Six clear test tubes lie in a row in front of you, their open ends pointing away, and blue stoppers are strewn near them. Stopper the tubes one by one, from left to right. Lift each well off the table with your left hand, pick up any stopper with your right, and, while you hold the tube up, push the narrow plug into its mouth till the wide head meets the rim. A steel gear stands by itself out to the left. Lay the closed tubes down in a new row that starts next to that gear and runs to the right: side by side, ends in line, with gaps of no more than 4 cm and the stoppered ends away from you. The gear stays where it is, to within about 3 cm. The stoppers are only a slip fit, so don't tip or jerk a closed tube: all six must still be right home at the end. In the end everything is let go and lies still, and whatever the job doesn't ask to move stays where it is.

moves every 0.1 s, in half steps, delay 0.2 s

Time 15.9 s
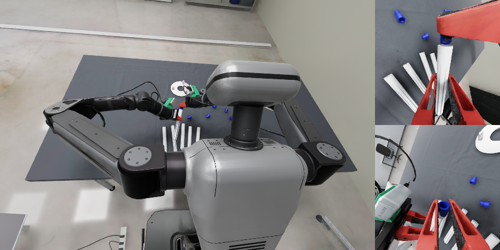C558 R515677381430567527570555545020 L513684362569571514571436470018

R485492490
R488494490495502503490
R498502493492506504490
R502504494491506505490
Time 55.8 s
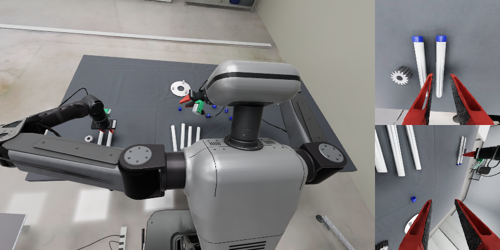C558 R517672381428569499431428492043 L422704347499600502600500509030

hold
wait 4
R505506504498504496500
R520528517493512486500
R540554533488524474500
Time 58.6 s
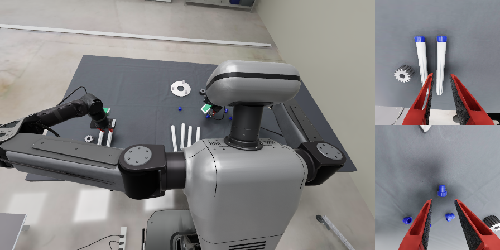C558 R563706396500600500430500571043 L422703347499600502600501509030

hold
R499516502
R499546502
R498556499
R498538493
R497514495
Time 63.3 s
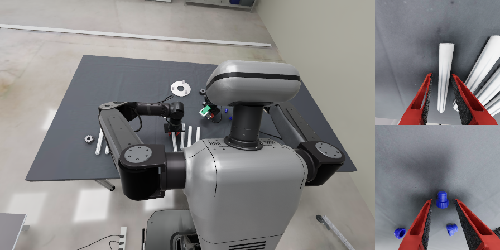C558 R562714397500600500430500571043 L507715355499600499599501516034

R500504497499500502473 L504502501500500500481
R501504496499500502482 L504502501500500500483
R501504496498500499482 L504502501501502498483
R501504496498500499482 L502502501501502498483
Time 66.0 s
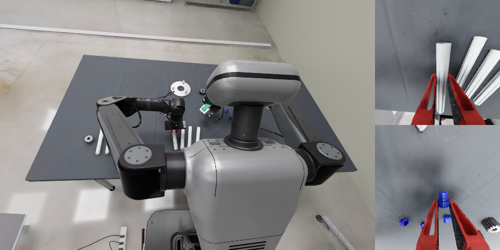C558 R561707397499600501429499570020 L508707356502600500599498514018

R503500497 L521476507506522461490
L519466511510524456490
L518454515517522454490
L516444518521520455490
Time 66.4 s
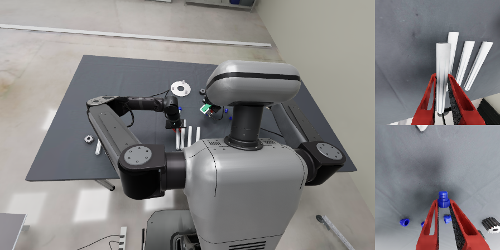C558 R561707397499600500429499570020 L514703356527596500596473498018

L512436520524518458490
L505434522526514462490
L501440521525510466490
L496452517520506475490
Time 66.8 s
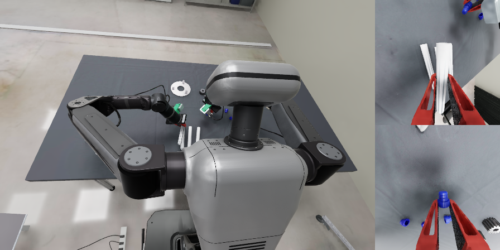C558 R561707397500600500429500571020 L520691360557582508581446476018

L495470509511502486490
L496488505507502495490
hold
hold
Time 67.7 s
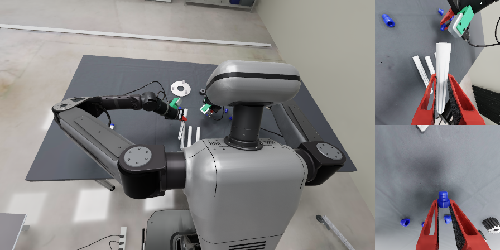C558 R561707397500600500429500571020 L520683362569571514570438465018

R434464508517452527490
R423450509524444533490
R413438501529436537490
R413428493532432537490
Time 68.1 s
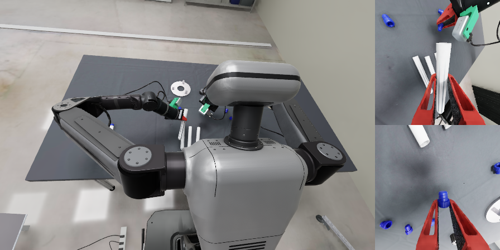C558 R551702396484599505414484549020 L520683362569571514570438465018

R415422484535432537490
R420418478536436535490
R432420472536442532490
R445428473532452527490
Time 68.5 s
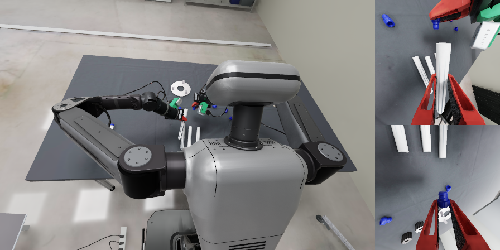C558 R533689393454588510411454497020 L520683362569571514570438465018

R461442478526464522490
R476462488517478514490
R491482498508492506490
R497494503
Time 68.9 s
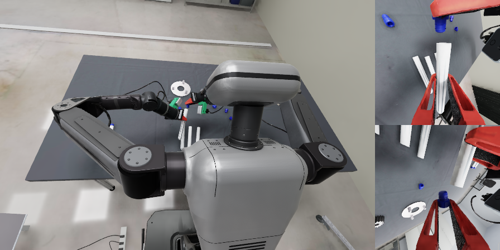C558 R522676386436577508427444461020 L520683362569571514570438465018

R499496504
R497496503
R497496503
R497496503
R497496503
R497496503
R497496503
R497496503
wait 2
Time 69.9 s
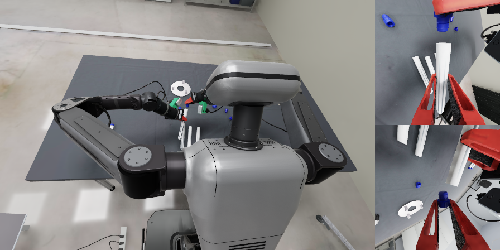C558 R522675386435575508429443459020 L520683362569571514570438465018

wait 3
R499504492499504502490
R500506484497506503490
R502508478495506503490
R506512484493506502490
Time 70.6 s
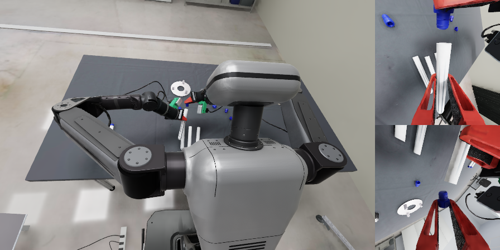C558 R521674386434574510429443459020 L520683362569571514570438465018

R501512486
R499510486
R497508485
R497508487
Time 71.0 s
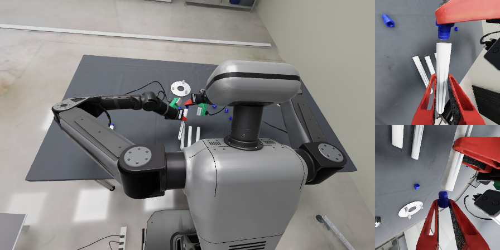C558 R521675384433573511429441462020 L520683362569571514570438465018

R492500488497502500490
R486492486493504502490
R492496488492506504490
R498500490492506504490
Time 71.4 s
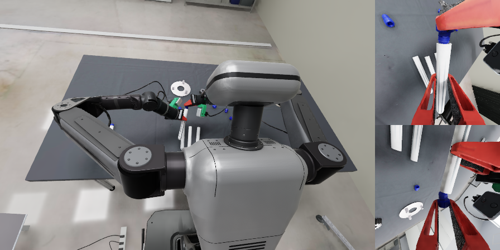C558 R521675382433573511429440464020 L520683362569571514570438465018

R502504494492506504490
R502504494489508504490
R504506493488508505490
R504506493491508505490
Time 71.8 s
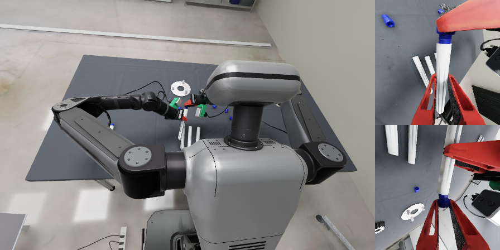C558 R521675382432573511428437471020 L520683362570570514570438465018

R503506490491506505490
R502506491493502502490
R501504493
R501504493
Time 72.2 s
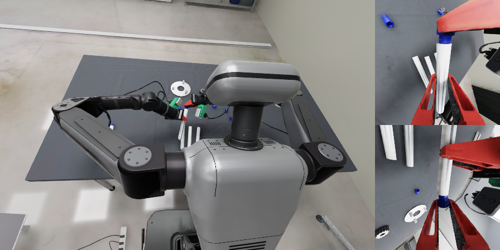C558 R521675382430571510429434476020 L520683362570570514570438465018

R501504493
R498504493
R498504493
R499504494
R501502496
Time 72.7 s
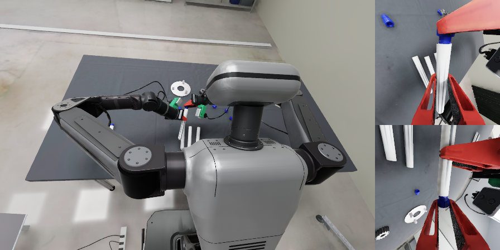C558 R521675381430571510429433477020 L520683362570570514570438465018

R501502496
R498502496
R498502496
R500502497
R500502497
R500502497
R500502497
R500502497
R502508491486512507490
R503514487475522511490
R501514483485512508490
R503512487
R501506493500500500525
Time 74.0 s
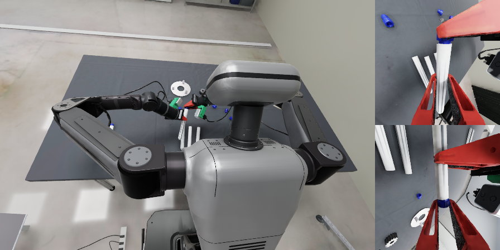C558 R521676380428569509431428491020 L520683362570570514570438465018

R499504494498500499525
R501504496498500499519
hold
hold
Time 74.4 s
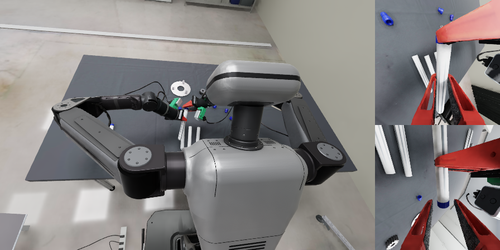C558 R521677379427568509431428491041 L520683362570571514570438465018

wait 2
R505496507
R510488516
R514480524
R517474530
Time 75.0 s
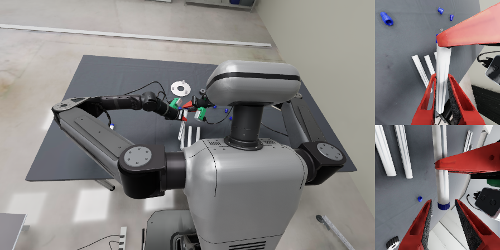C558 R522677378428569507431428492043 L520683362570571514570438465018

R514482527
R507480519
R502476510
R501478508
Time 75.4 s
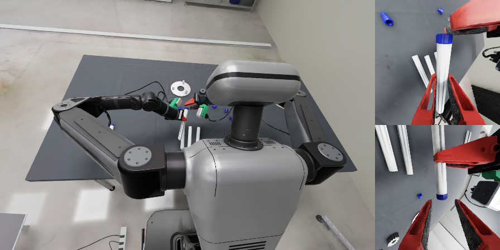C558 R523674380428569507431428492043 L520683362570571514570438465018

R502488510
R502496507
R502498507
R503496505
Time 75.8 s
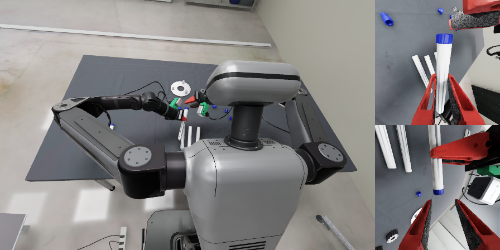C558 R524672381428569508431428491043 L520683362570571514570438465018

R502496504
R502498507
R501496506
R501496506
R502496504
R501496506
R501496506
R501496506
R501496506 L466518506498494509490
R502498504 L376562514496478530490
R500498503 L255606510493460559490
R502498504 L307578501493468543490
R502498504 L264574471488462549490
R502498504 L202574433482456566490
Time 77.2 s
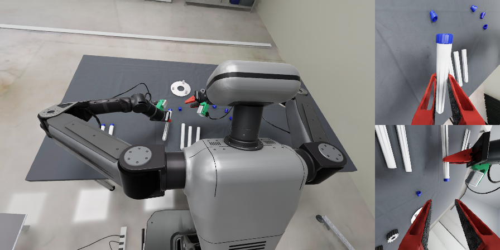C558 R524672382428569508431428491043 L493695364548585521587456477018

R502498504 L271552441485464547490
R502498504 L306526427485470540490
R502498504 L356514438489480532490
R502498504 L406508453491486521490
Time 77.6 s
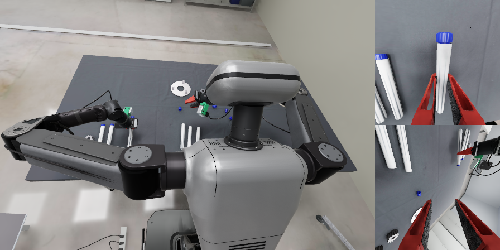C558 R524672382428569508431428491043 L448706355511597520599488502018

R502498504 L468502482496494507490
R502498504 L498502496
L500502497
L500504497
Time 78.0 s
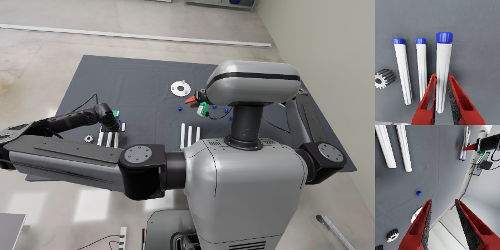C558 R524672382428569508431428491043 L432707349498599516599501510019

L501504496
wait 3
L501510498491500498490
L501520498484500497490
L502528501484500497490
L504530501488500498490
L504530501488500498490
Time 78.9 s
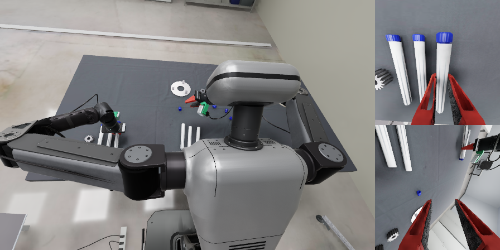C558 R524671382428568508431428491043 L432709348499599510599500510019

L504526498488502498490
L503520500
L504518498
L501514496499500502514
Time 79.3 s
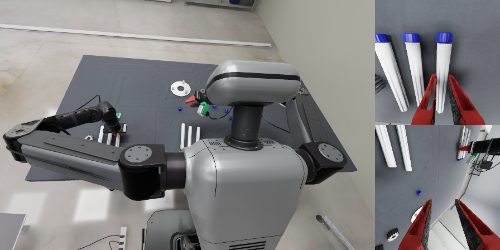C558 R524671382428568508431428491043 L433714349499600504599500510019

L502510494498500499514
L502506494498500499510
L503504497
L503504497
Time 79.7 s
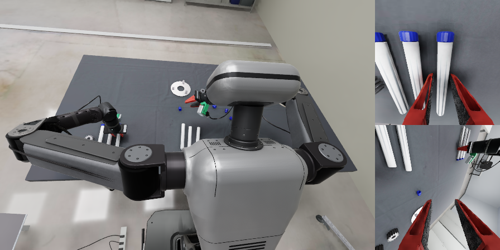C558 R524671382428568508431428491043 L432716348499600503599501510030

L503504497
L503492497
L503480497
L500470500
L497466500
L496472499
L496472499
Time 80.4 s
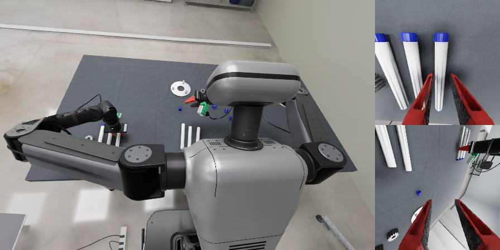C558 R524671382428568508431428491043 L433713348500600503600500510030

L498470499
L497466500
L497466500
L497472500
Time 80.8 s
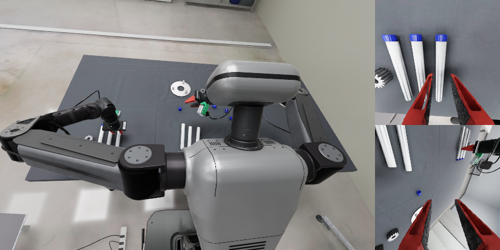C558 R524671382428568508431428491043 L433707348500600503600500510030

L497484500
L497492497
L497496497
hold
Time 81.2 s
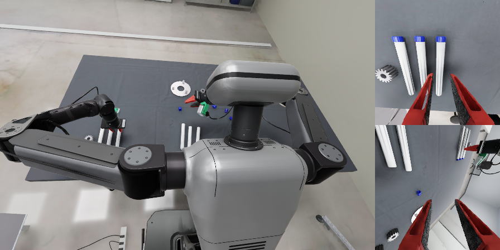C558 R524671382428568508431428491043 L433703349500600503599500510030

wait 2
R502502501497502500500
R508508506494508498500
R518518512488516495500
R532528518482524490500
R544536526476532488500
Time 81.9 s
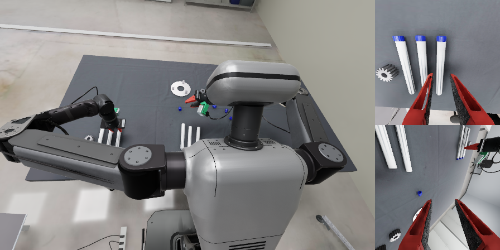C558 R525672382428569508430428496043 L433703348500600503599500510030

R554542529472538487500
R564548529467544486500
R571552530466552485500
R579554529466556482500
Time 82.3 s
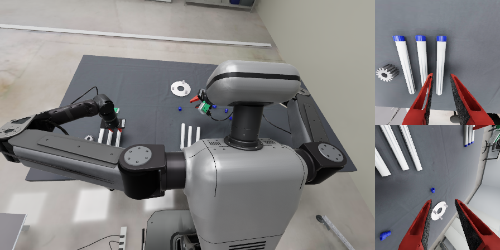C558 R533678387437576512427436525043 L433703348500600503599500510030

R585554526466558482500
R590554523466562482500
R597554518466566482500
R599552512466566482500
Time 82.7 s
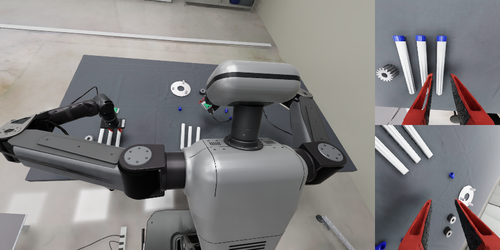C558 R548688394452587515440455566043 L433703348500600503599500510030

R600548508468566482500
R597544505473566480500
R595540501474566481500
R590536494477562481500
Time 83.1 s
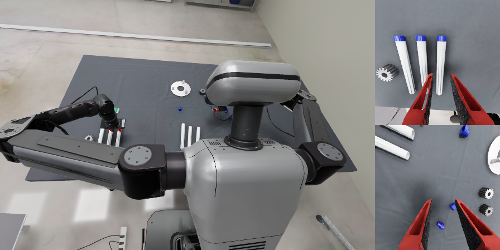C558 R567697397471595513476480595043 L433703348500600503599500510030

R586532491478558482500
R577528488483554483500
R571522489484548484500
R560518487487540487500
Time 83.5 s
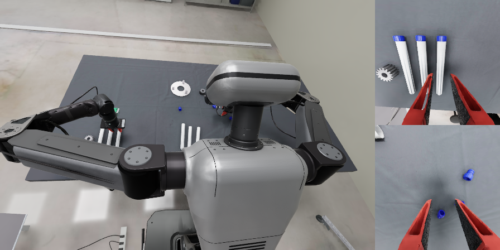C558 R584702396488599507518495598043 L433703348500600503599500510030

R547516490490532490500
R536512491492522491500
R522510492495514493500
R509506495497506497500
